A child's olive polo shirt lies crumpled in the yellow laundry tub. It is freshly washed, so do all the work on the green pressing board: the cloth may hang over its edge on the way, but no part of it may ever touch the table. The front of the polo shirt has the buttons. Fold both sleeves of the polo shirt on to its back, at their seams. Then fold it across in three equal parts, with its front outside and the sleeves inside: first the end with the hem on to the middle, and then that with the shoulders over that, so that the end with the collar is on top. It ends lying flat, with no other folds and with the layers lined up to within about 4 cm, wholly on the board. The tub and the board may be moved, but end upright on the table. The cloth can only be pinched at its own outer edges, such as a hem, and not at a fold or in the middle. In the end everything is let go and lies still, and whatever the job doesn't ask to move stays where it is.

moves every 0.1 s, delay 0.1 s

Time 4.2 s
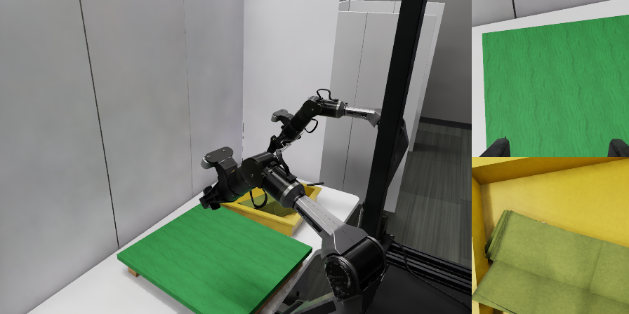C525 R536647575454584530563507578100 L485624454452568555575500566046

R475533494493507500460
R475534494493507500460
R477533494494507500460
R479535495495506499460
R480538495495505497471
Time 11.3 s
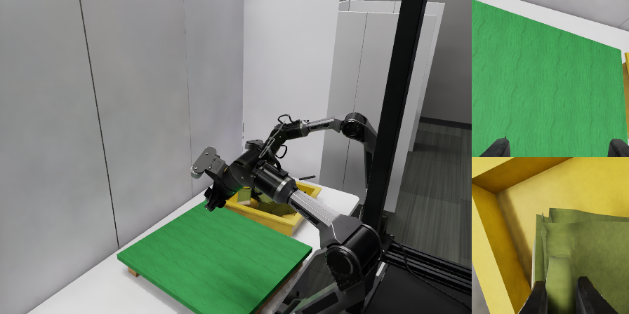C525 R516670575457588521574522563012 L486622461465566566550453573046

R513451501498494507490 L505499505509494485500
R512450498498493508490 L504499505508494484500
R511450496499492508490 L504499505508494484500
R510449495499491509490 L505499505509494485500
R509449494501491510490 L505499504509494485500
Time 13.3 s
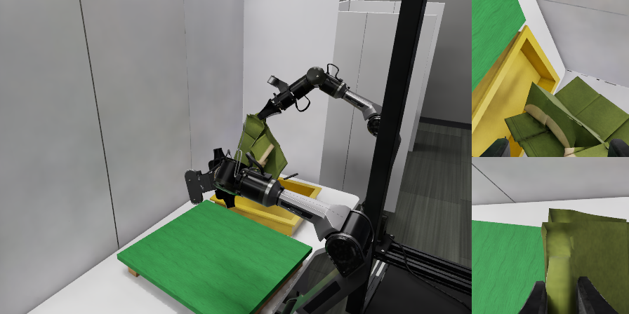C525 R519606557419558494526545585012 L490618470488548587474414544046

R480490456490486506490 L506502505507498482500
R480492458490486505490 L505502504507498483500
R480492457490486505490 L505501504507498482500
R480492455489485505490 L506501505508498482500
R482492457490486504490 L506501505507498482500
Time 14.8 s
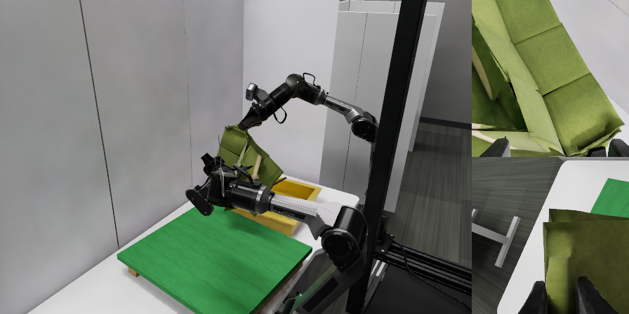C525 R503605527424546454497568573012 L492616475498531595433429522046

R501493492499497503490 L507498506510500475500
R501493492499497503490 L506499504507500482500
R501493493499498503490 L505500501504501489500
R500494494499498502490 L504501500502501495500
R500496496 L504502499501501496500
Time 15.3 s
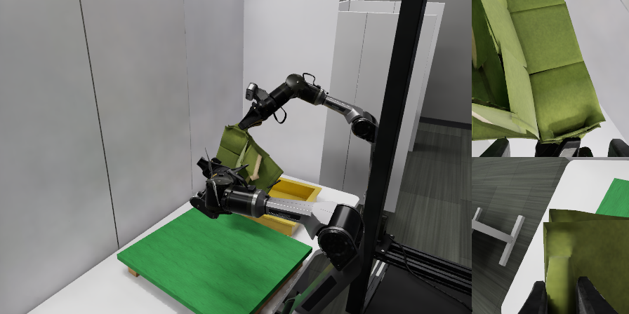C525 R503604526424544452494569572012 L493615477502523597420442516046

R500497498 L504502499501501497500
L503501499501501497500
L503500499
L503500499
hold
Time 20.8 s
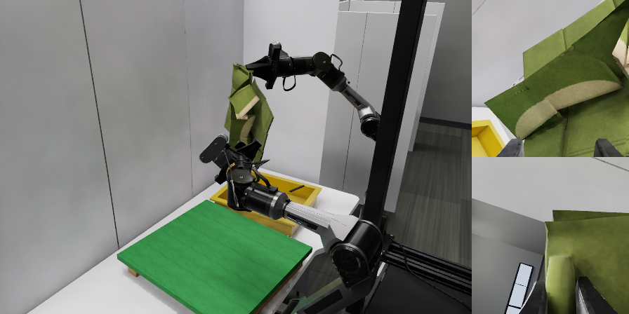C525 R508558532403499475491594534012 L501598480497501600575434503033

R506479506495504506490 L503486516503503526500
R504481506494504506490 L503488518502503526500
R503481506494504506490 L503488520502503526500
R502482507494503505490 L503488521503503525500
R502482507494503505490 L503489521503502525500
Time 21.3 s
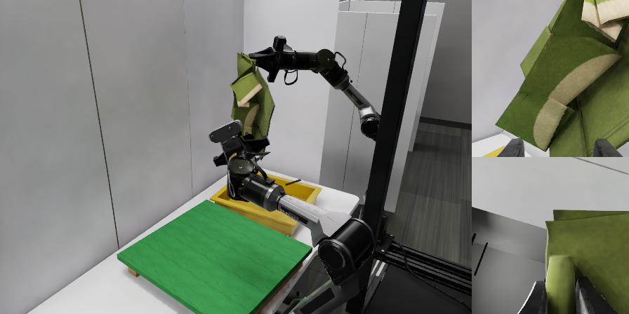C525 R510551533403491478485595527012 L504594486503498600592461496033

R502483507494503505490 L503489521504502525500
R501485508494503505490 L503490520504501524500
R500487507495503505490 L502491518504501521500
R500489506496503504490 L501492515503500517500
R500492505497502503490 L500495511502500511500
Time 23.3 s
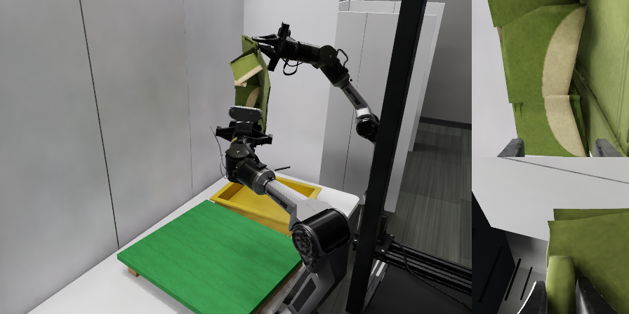C525 R511540536404477484474595515012 L508587498511493599599513490032

hold
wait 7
L504495510499498504500
L508490519498496507500
L509488526498494510500
L508488528497493511500
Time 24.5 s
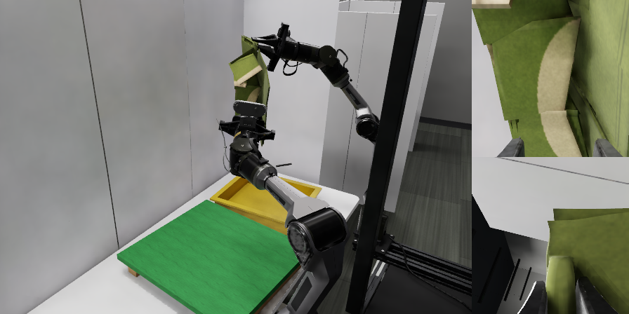C525 R511540536404477484475595515012 L511584503509494599598520492032

L506491529498494509500
L504493529498495506500
L501498520499496503500
L499500518499498501500
L498500518
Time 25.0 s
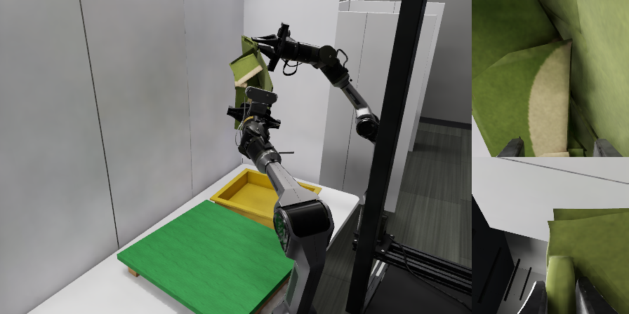C525 R511540536404477484475595515012 L513582514505497600596529496032

L498499518
L499500512
L499499509
L499499508
L499499509
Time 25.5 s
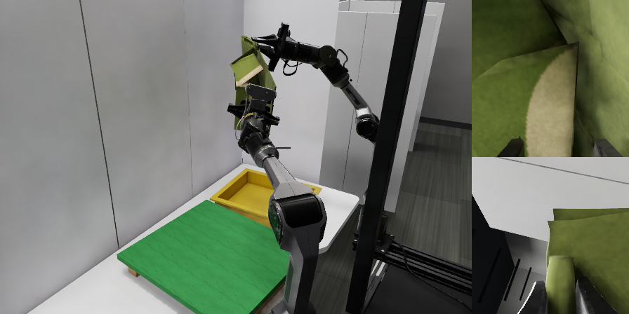C525 R511540536404477484475595515012 L513582520505497600596529496032

L498500509
L498499508
L498499508
L499499506
L499499504
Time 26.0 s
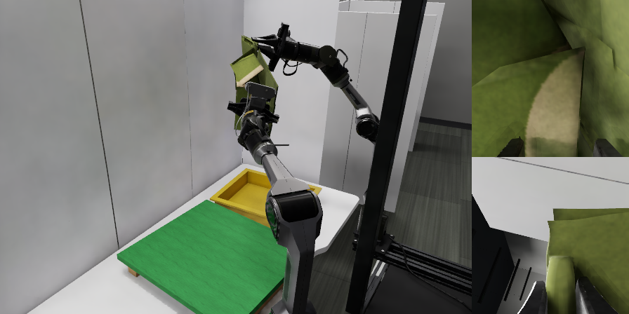C525 R511540536404477484475595515012 L513582524505497600596528496032

L498499501
hold
hold
hold
hold
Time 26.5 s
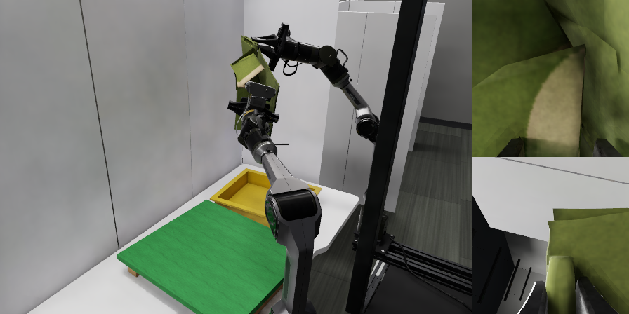C525 R511540536404477484475595515012 L513582524505498600596528496032

hold
hold
hold
hold
hold
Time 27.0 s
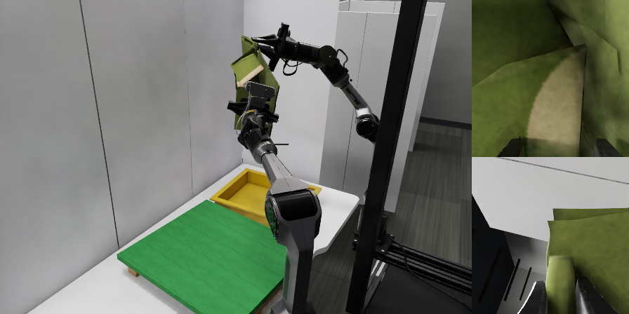C525 R511540536404477484475595515012 L513582524505498600596529496032

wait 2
L500500500500499500468
L500500500500499500468
L500500500500500500483
L502500500500501500490
L503500500500501501490
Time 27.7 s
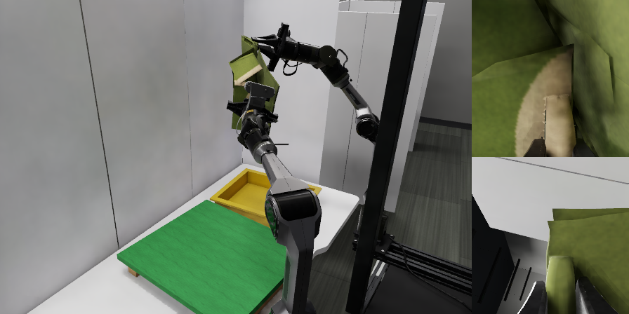C525 R511540536404477484475595515012 L512582524503498600596529497011

L503500500500501501490
L502500500
L502500500
L502500500
hold
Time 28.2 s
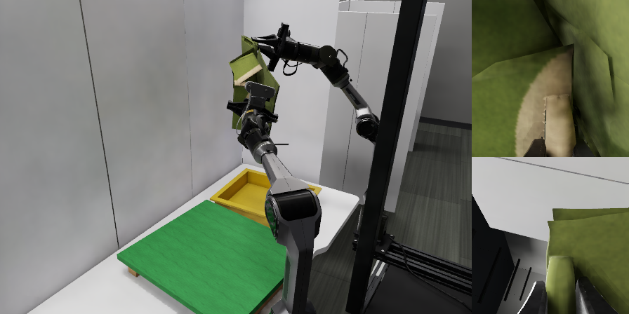C525 R511540536404477484475595515012 L512582524504497600596529497011

hold
hold
hold
hold
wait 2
R504501501500500500534
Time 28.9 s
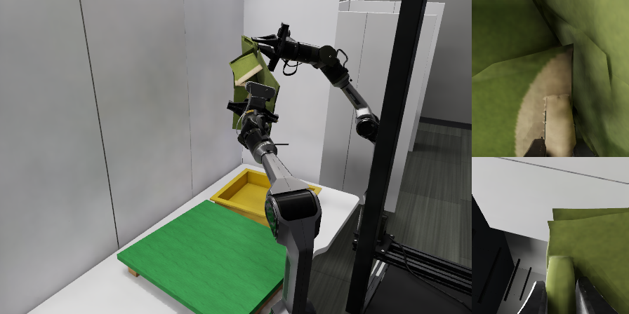C525 R511540536404477484475595515012 L513582524504498600596529497011

R508502502500500500534
R522503506501500501525 L501501499497503495490
R537500509501500502507 L502502498494505490490
R541497509501500503500 L501503498493506488490
R539502511499500500500 L499506499490506486490
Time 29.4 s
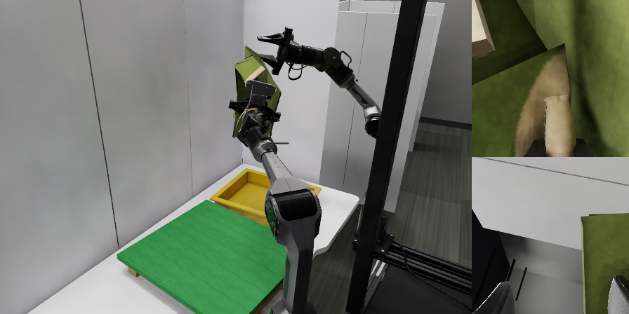C525 R518543539404478485476596515045 L515581523510500599597522490011

R536511512498499497500 L498508500487506484490
R526520512495499493500 L498510500484505482490
R517525510494499491500 L498509499483504481490
R511527510493499491500 L498509498482502481490
R509528511491500490500 L498508498482500482490
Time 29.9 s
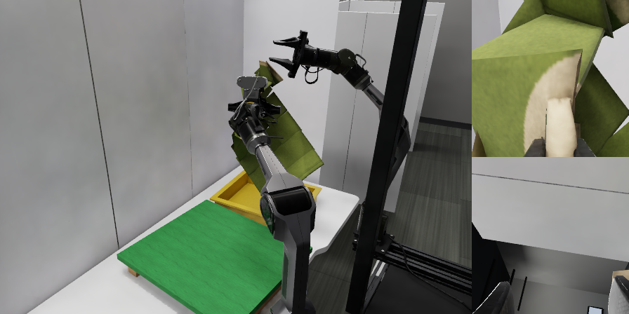C525 R528551546402485489484598508045 L517583523522517596598495479011

R508528510490499490500 L497507498481498483490
R508528509490499491500 L496506498481496483490
R506528507489498491500 L496506498482494482490
R504529505488497491500 L496506498484493482490
R502527503488496491500 L496504498489495480490
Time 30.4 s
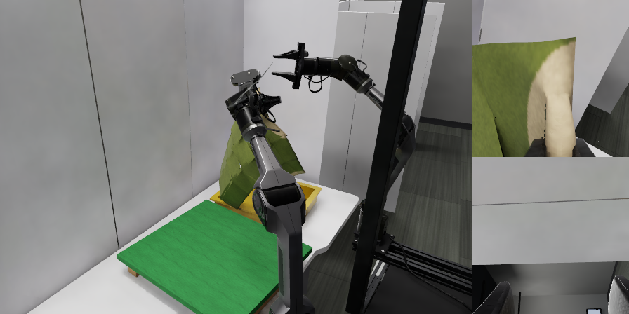C525 R529563552400496491497600493045 L518585522526535590593466486011

R501524501489495492500 L498501498494498477490
R500520498490495493500 L499498499497499476490
R499519497491494494500 L499496499498500475490
R497519497491494494500 L500497499498500474490
R496520497491494494500 L501498499497501474490
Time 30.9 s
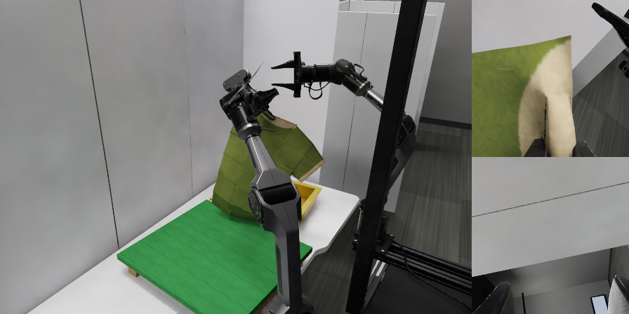C525 R529571553401504487506598480045 L520584520537531588578438489011

R493521497491494493500 L500497499497501474490
R492521498490493493500 L500494498498500474490
R491521497490493493500 L500494497497501474490
R491521496490493493500 L500493497497501475490
R491520496490493493500 L500491497497501475490
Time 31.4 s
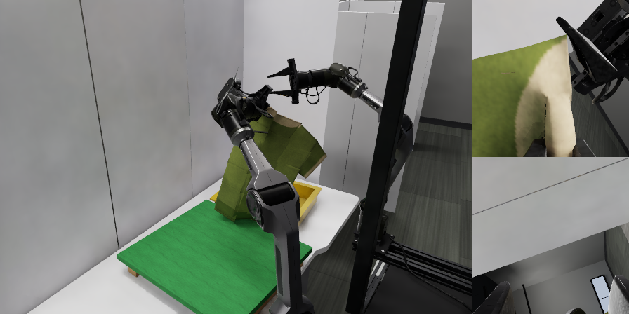C525 R526578553402510481515594470045 L522584520549521585551414492011

R491520495491492494500 L500493497496501475490
R491520494491492494500 L501493496496501474490
R491520493490492494500 L500493496496502474490
R492518493491493494500 L500493496496502476490
R493516493491493494500 L498493497497501479490
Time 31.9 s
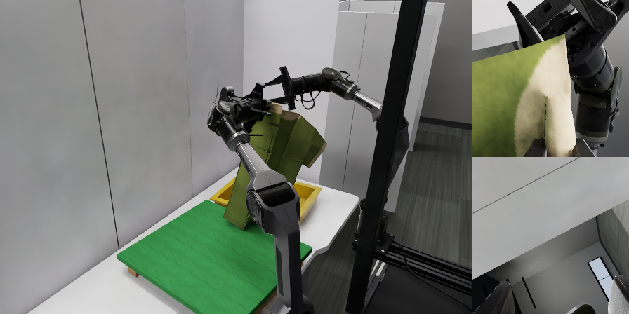C525 R523585553404514475523589462045 L524582519557510582522403496011

R494513493493493495500 L498494497497500483490
R496509493494494497500 L497495498499499489490
R497507493495495498500 L497495498499499490490
R497507493495495498500 L496495499499499489490
R496509493494494497500 L496495499498500487490
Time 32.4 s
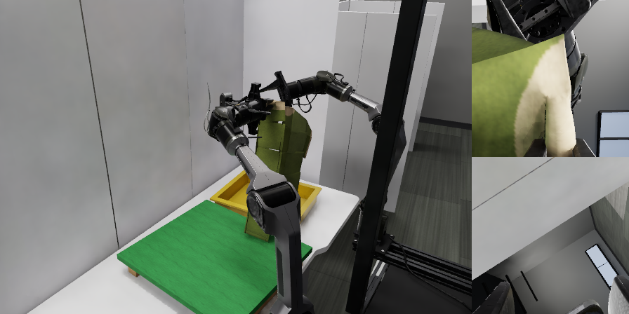C525 R520589552406516470529585457045 L525581518561501580502400500011

R496511493494494496500 L495496499498500487490
R497509494495495497500 L495496499498499490490
R499505494496496498500 L495497499499498494490
R500503494497496499500 L495497499500498496490
R500502494498496499500 L494497500500498498490
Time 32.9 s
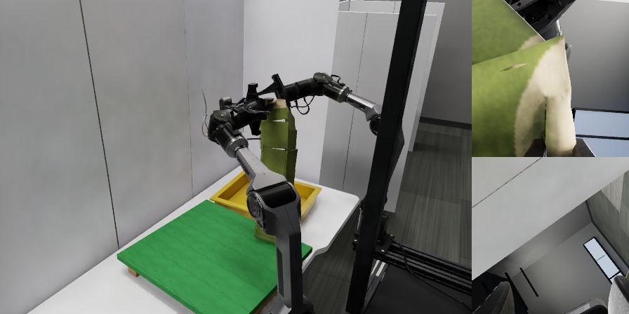C525 R519591552407517467532583454045 L526580518562497579492400503011

R500503494498496499500 L494498500500497498490
R501502495498497499500 L494498500500497498490
R501501496 L495498500
R500500497 L497499500
R500501499
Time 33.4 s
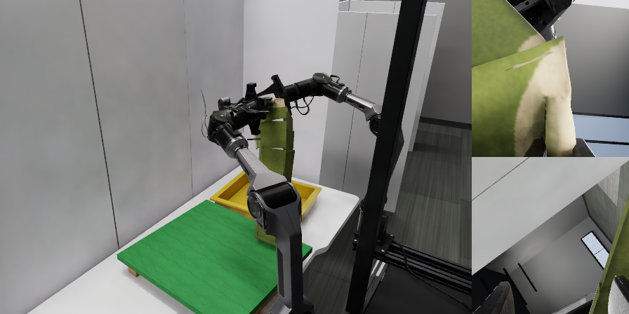C525 R519591551408518464534582454045 L524580518560496580490401502011

hold
hold
hold
hold
hold
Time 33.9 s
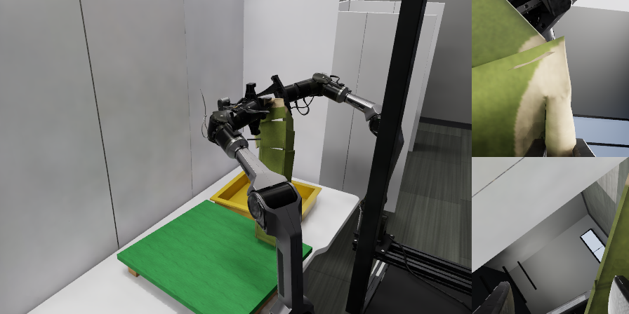C525 R519592550408518464534582454045 L524580518560496580490401502011

hold
hold
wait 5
R499510506508498503500
R497521512516497506500
R496526516521496509500
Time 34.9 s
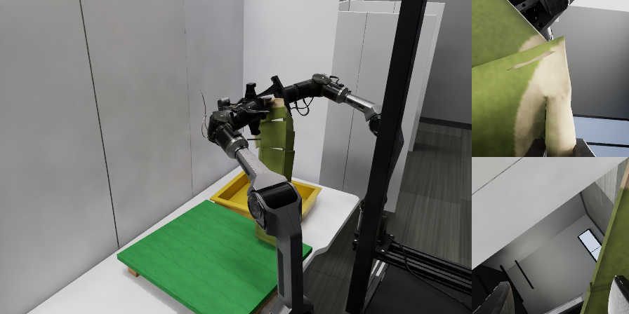C525 R519593551409518463533584457045 L524580518560496580490401502011

R496527517523496510500
R498516512537494516500
R500506506551491521500
R501499502560489525500
R501498501563489526500
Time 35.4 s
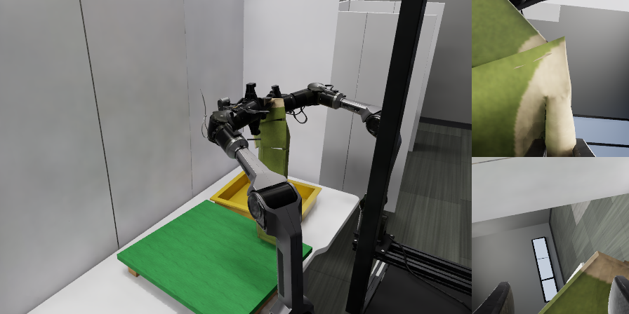C525 R518602556409518463514598513045 L524580518560496580489401502011

R501498501563489526500
R501498501564489526500
R501498501564489526500
R502498501564489526500
R502499501564489526500
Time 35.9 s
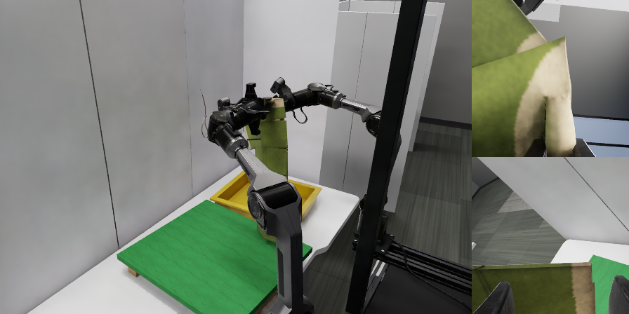C525 R518601555409517463479558579045 L524580518560496580489401502011

R502499501564489526500
R502499501564490526500
R501499501564490526500
R500499497548501519500
R498499493531512513500
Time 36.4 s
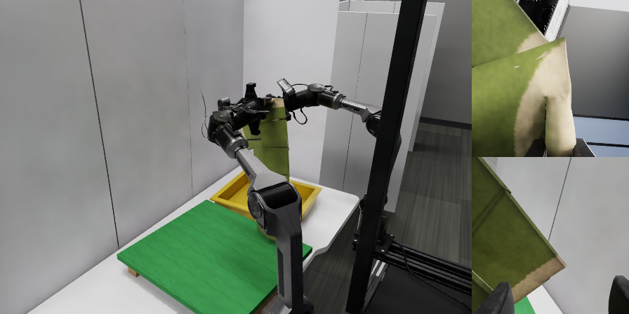C525 R518603555408518464460461583045 L524580518560496580489401502011

R498499488518520510500
R499497487514521509500
R501496493510516507500
R499494496508513506500
R498494496507511505500
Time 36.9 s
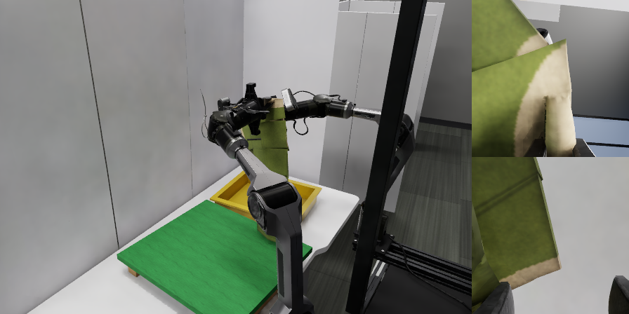C525 R516605550402515487481444581045 L524580518560496580489401502011

R497493495506511505500
R498492497505510505500
R498492498504507504500
R497492498503504503500
R497491497502502502500
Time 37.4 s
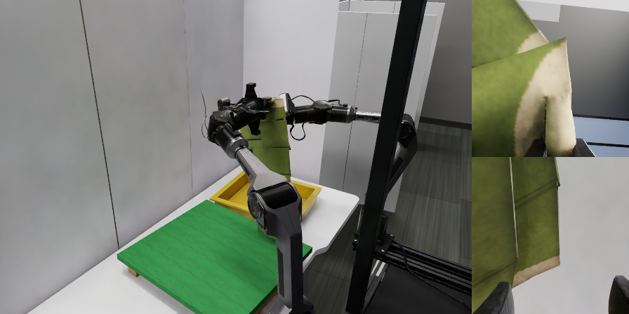C525 R513605548401512499492439579045 L524580518560496580489401502011

R499492498
R500492500
R500493501
R500493501
R500493501
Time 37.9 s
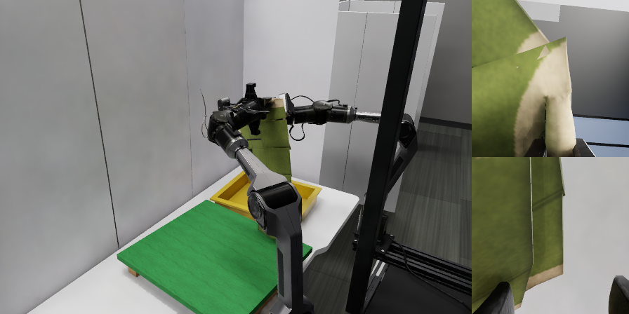C525 R513605548401512499492438578045 L524580518560496580489401502011

R500493501
R500494501
R500496501
hold
hold
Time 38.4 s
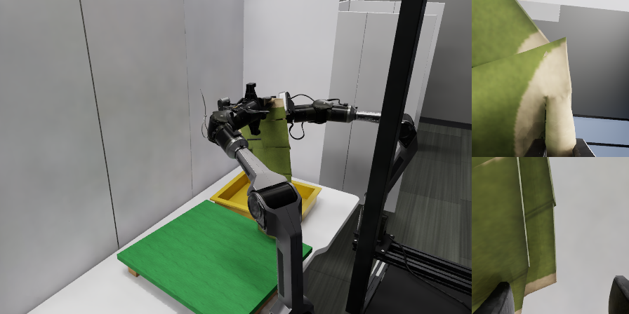C525 R513604548401510500494438578045 L524580518560496580489401502011

hold
hold
hold
R496501500502493498476
R493502501505486495476
R490505500507481492488
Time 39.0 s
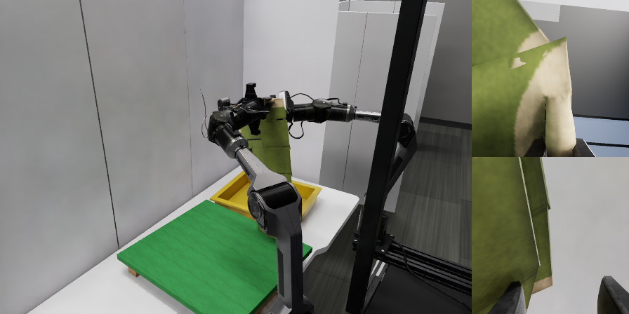C525 R511603549401511496490437577023 L524580518560496580489401502011

R490507498508478491500
R489508497507483492500
R489508496505487494500
R489507497503493497500
R490506498502496499500
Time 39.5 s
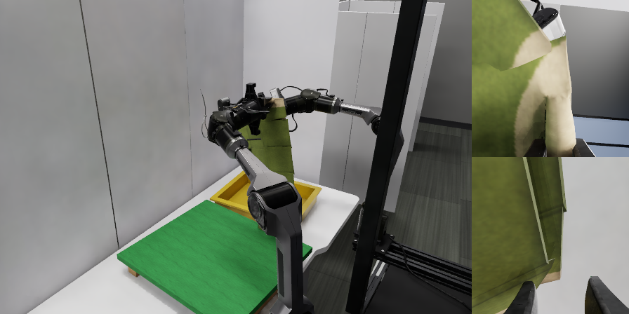C525 R506605548405521476468433567022 L524580518560496580489401502011

R491505497
R494503498
R494502497
R493501498
R492502497
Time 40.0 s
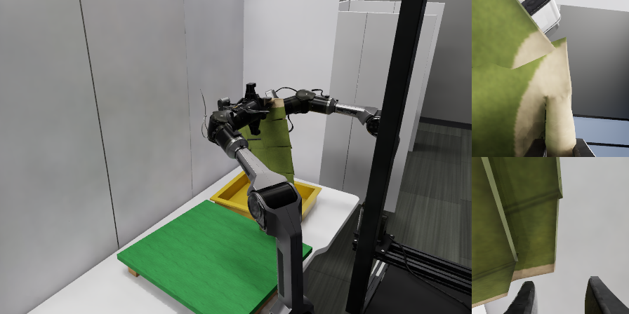C525 R503606547406522475467433567022 L524580518560496580489401502011

R492502498
R495502499
R497501500
hold
hold
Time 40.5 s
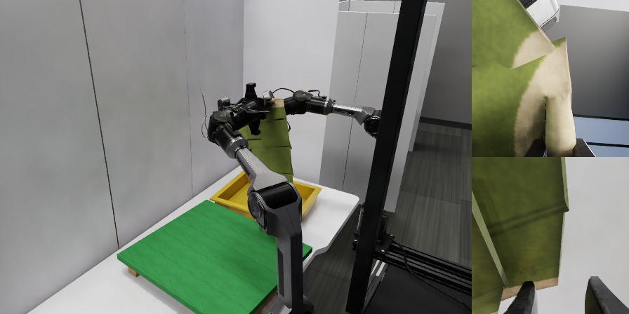C525 R501607547406522475467433567022 L524580518560496580489401502011

hold
hold
hold
hold
hold
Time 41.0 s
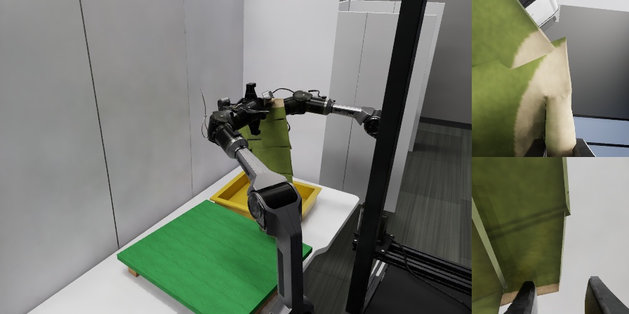C525 R501607547406522475467433566022 L524580518560496580489401502011

hold
hold
R499500497496497499500
R497500495493493499500
R496500493491490499500
R497500491490489499500
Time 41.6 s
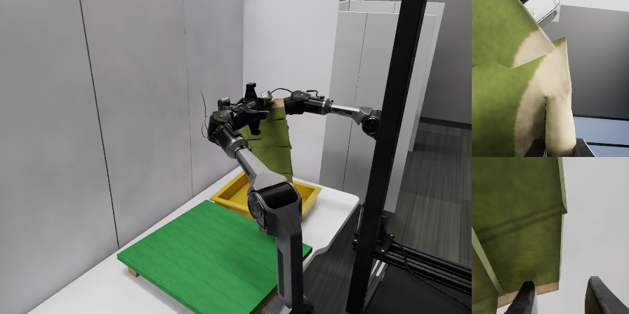C525 R499607546407521469463436567022 L524580518560496580489401502011

R498499492490489499500
R498498493490489499500
R500498495493492499500
R502499498495495500500
R503499499497498500500
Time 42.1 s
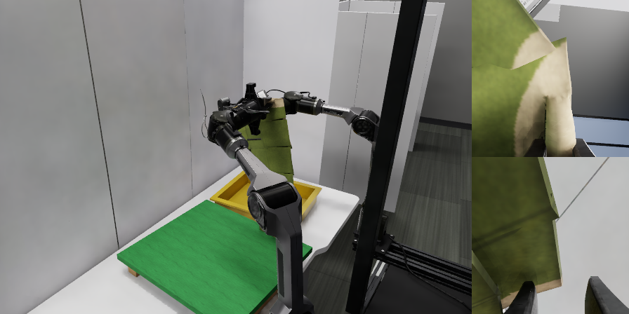C525 R498607543412518457455443568022 L524580518560496580489401502011

R503498500
R502499500
R502500500
R502500500
hold
